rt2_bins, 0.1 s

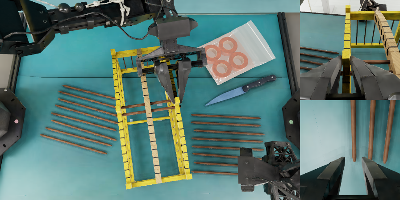R -139 -288 39, -3 4 -100, 100 -6 -3, 20. L 24 -50 191, -94 -15 -30, -15 99 -1, 9. Camera -135 6 694, 29 1 -96, 0 -100 -1

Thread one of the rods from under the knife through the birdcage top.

0 127 128 124 127 127 128 172 128 128 128 128 128 128 255
